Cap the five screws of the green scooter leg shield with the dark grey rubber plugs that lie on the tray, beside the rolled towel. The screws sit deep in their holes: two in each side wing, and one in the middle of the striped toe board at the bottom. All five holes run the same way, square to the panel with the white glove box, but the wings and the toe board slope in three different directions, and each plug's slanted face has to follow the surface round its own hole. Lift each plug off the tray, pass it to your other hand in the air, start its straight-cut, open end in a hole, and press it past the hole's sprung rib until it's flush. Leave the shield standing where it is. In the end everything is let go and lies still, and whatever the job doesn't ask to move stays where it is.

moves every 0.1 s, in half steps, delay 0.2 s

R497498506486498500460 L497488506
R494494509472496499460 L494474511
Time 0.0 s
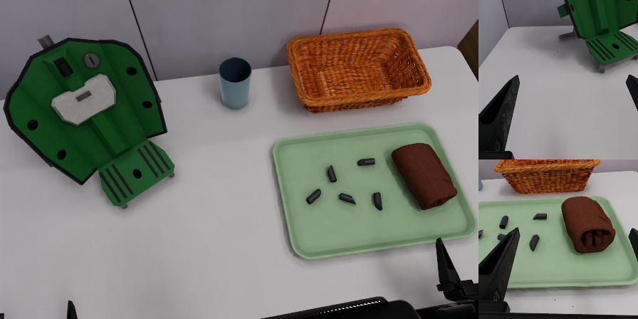C563 R590639286488501599599505512093 L423637258481501598598503519093

R489490514464494498460 L492458523500502500500
R488492520462494497472 L492446533
R490498523460496497484 L500446545
R488500524458496497494 L499450549496502499500
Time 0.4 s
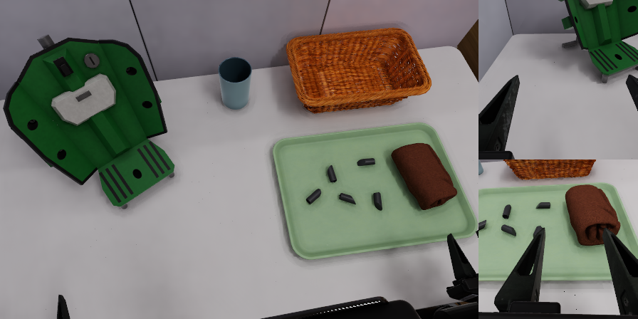C563 R588638287485517597599506514043 L422631261481498598598502519093

R487500526458498497500 L503454553
R488502530458498499500 L510456559498502502500
R486506532458498497500 L515462562
R488508534458500497500 L531470564494506501500
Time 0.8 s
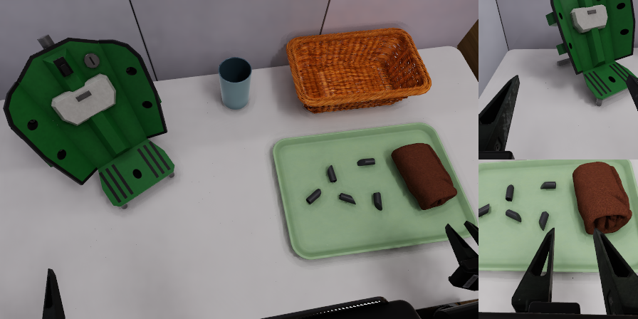C563 R586637290482540590598509516032 L421619269481496598598501519093

R480510533460496497500 L555474569494514501500
R483514536460500497500 L547474567496504501500
R481518535458498495500 L554486562495504503500
R481520535459498493500 L556490561495504503500
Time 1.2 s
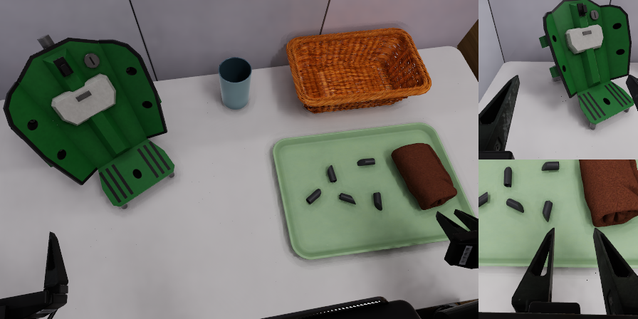C563 R583638295482561577598511514032 L425612279481495598598500519093

R479524537459500493500 L563498556493506503500
R477526537459500493500 L566500550493504503500
R477530537459500493500 L573504544495504503500
R477534537459502493500 L576508540495504503500
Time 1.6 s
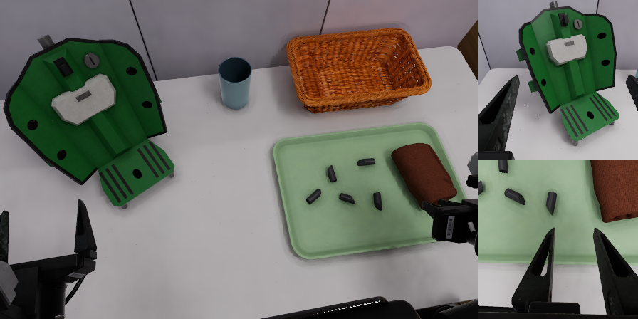C563 R580641300484579559599512511032 L434608289483496598598499517093

R478538535459502491500 L579516534493504505500
R476540532461500491500 L578518528495502505500
R478542531463502491500 L576520520495502503500
R479542527465504492500 L571524515495504503500
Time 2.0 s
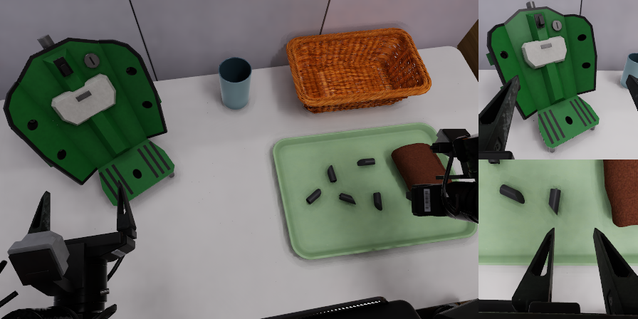C563 R576645305488592538599509507032 L447608295483497599599499517093

R482538523471504493500 L561520509495504503500
R482534519475504493500 L552518505
R487530516479504494500 L544516504
R487526514483504495500 L536516502
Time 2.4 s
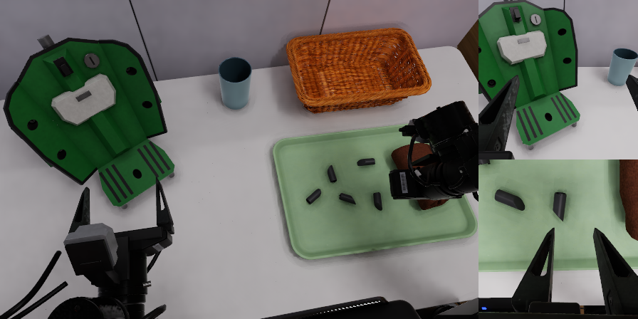C563 R573651309493598520600506503032 L458611297484498599599499516093

R490522510487504496500 L530514501
R492518509489504496500 L526510501
R494516509491506496500 L522508500
R492514509491506496500 L520508500498500500500
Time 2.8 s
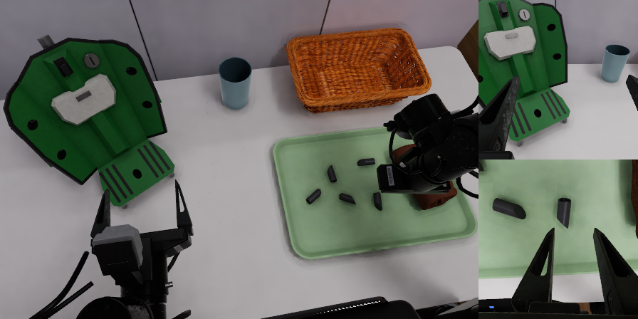C563 R571655310497599510600503499032 L463613297485499599599499515093

R492514509491506496500 L518508499
R492514509492504499500 L518508499
R495516507492504497500 L516508499
R495516507492506497500 L516508499
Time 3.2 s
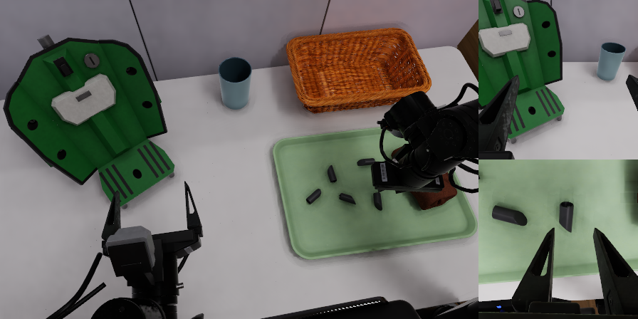C563 R570657311499600504600501495032 L467614297485499599599499515093

R495510507494504497500 L512506500
R497506506 L508504499
R497502504
R497502504
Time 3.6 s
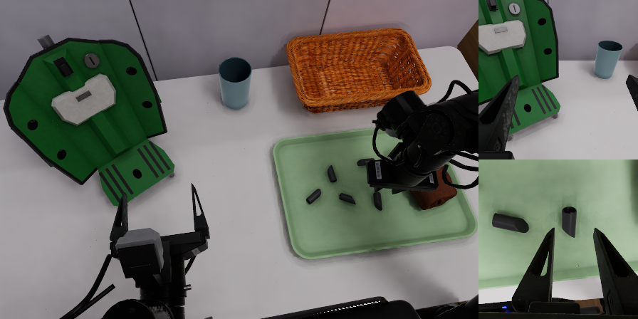C563 R570659311500600500600500492032 L469615296485499599599499515093

R497500504
R499500504
hold
hold
hold
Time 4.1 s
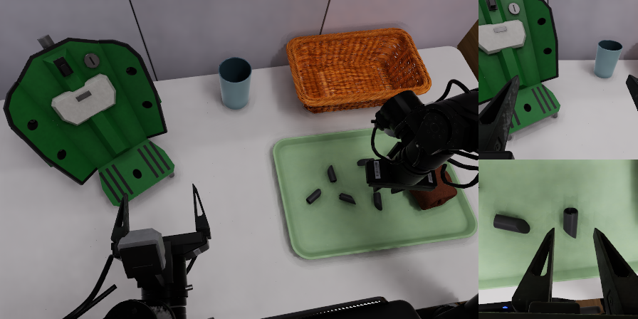C563 R569659312500600499600500492032 L469615296485500599599499515093

hold
R500510502
R498518502
R498524500
R499526496
R499528496
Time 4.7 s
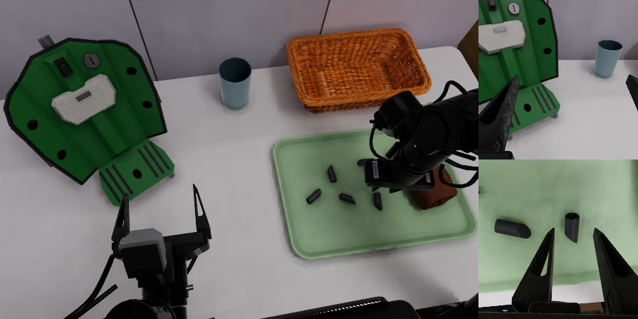C563 R569661312500600500600500492032 L469615296485500599599499515093

R501530496
R501524496498498500492
R501518496498498500492
R500512498500498500478
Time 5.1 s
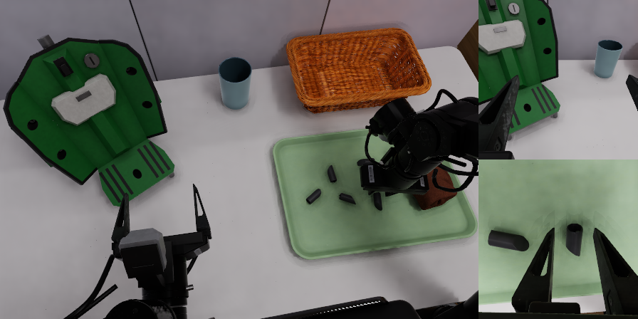C563 R569666312500600500600500492031 L469615296485500599599499515093

R500508498500500500482
R500504498500500500491
R500502498500500500495
R500498498500500500495
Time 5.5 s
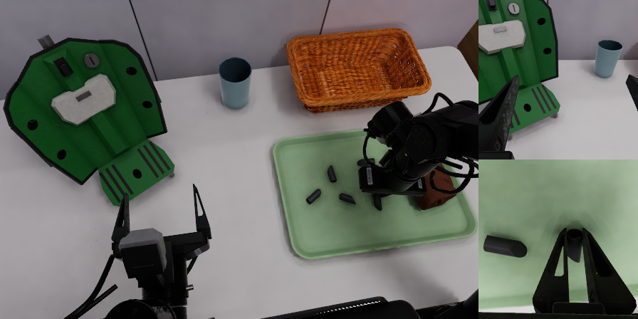C563 R569667312500600500600500492013 L469615296485500599599499515093

R500494498500500500495
R500482498
R500472498
R500464502
R499460504
R499472504
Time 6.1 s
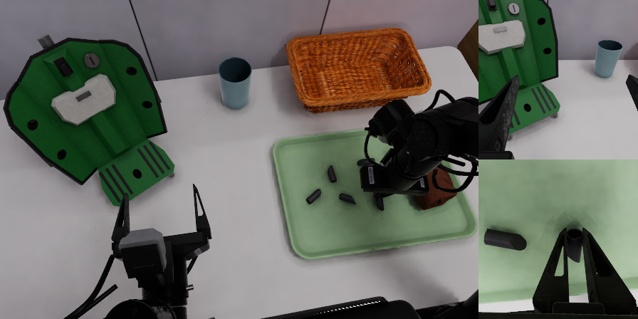C563 R569665311501600498600499493013 L469615296485500599599499515093

R498486502
R500494500
hold
hold
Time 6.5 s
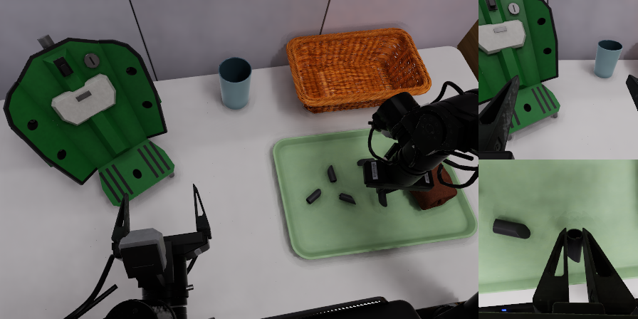C563 R569661312501600499600499493013 L469615296485500599599499515093

hold
hold
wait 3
R494488499503504507490 L508504503496508499460
R488476500504506511490 L513506504492514499460
